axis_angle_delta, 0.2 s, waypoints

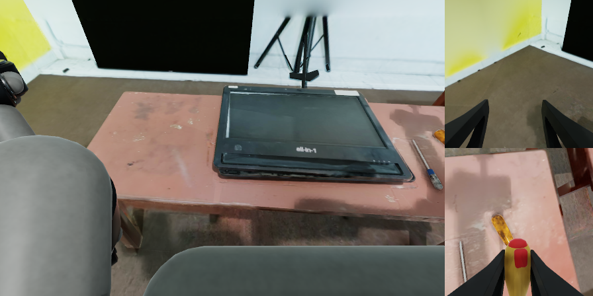R 498 -599 201, 39 -38 -84, -32 -91 26, 22. L 512 580 245, 71 67 -21, 67 -74 -10, 50. Base. Camera 63 61 482, 67 -1 -74, 0 -100 1

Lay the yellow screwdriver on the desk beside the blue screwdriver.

right position: -1.6 1.5 -2.4; rotation: 0.42 0.80 0.43 6.1; gripper: 0.0
left position: 0.0 0.0 0.1; rotation: 0.56 -0.81 -0.14 0.4; gripper: 5.0
base: 0.0 0.0 0.0
